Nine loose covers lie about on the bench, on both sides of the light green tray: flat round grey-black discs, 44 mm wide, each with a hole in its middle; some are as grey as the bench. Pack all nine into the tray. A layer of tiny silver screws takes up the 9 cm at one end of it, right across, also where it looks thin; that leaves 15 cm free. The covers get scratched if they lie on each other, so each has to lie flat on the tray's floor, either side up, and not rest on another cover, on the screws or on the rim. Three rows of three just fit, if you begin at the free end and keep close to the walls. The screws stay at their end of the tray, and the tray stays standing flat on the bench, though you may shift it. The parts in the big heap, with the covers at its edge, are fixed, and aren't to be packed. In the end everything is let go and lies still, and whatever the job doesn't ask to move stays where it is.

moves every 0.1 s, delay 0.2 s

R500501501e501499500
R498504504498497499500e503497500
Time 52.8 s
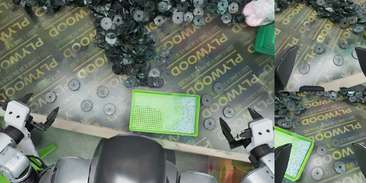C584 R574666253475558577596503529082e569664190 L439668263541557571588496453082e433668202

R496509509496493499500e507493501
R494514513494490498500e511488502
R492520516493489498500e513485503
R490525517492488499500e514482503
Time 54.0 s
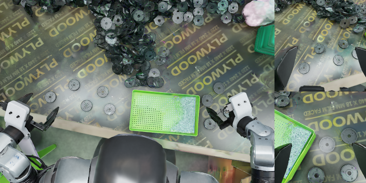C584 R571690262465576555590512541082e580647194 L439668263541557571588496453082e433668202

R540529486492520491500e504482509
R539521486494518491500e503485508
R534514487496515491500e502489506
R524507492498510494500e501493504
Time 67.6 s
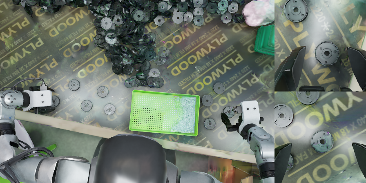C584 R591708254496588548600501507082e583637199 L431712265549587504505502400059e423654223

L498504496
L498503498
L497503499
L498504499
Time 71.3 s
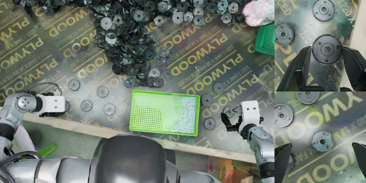C584 R591708254496588548600501507082e583637199 L444707259547588497499497400042e421640223

L520493504503502499490
L519496502502502499490
L519497501501502499490
L518499497500502500490
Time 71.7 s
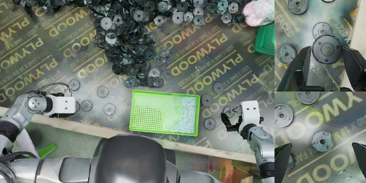C584 R591708254496588548600501507082e583637199 L452704259549587498497500400042e421634224

L518500495499503500490
L517501495499503500490e499508499
L516501496
L515502493499503501490
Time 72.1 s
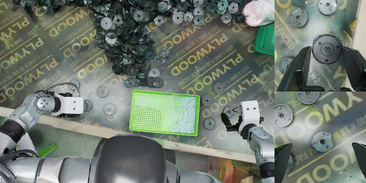C584 R591708254496588548600501507082e583637199 L458703259549587498495500400042e421634225

L516501495500503501490
L517501495500503501490
L516501495
L516501494499503501490
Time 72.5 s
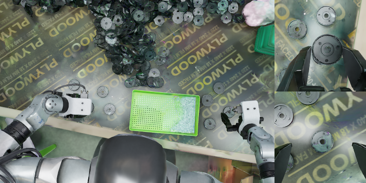C584 R591708254496588548600501507082e583637199 L464704258550587497493501400042e421638225

L516501494499503500490
L516501494499503500490
L515501495500503501490
L516501495500503501490
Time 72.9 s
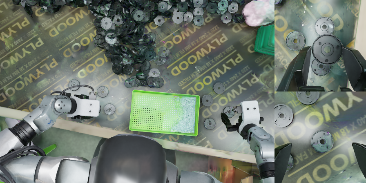C584 R591708254496588548600501507082e583637199 L470704257550587496490501400042e421643226

L516501495500503501490
L516501494499503501490
L516501494499503501490
L516501494500503501490
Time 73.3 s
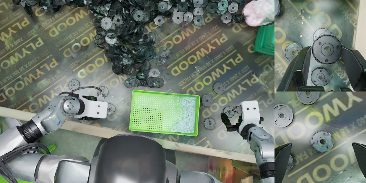C584 R591708254496588548600501507082e583637199 L475704256550587495488501401042e422647228

L515501494500503501490
L515500495500503501490
L515500496500503500490
L515500495500503500490
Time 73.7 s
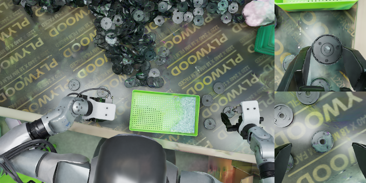C584 R591708254496588548600501507082e583637199 L481705254549587493485500401042e424652230

L515500495500503501490
L516500496501503501490
L516500496501503501490
L516501496500503500490
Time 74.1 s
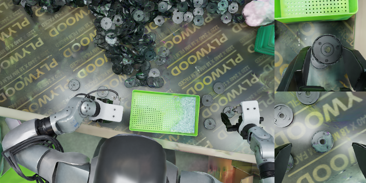C584 R591708254496588548600501507082e583637199 L488705253549587491482500402042e427658234

L516500496500503500490
L516500496501503500490
L515500497
L516499497501502500490
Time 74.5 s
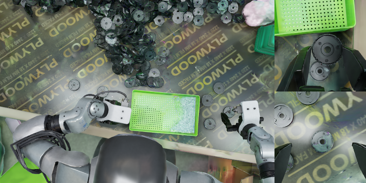C584 R591708254496588548600501507082e583637199 L493705251548587488479499402042e432662239

L515499498
L514499498501502500490
L513499498
L512499499
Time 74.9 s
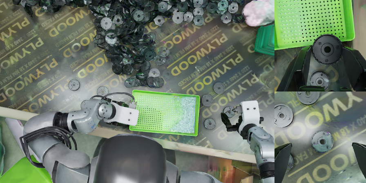C584 R591708254496588548600501507082e583637199 L498705250548587487477498403042e436665242

L511499500502501500490
L510499500
L509499501
L508498501501501500490
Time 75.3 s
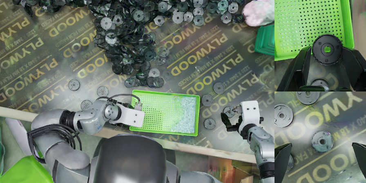C584 R591708254496588548600501507082e583637199 L503706249547587486475498403042e441668245

L508498502
L508498501
L507498500
L507498501
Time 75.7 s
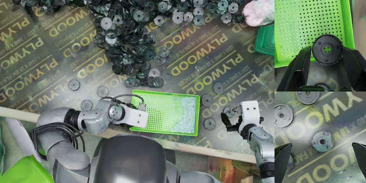C584 R591708254496588548600501507082e583637199 L505706248547587486475498403042e444669246

L507497502
L506497502502501499490
L506497502
L505498502
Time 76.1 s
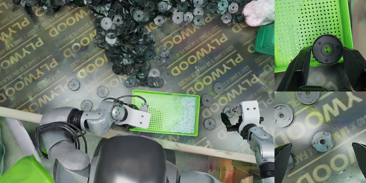C584 R591707254496588548600501507082e583637199 L507706248546587485474497403042e446670247

L506498502
L506497502e502496506
L506497502e503496506
L505497498
